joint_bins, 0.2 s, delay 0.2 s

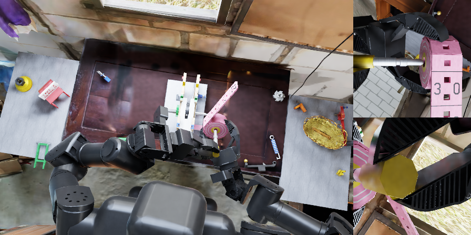R joints -3 -72 54 -145 -11 6 -43, 358 -97 308, 88 47 5, 40 -79 47, 81. L joints -30 30 -44 -151 161 -29 70, 256 -105 374, 3 -88 -48, 56 -38 74, 19. Camera 148 -8 1376, 19 3 -98, 16 -99 0

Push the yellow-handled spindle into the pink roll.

128 128 128 128 128 128 128 106 129 128 129 131 129 132 127 0
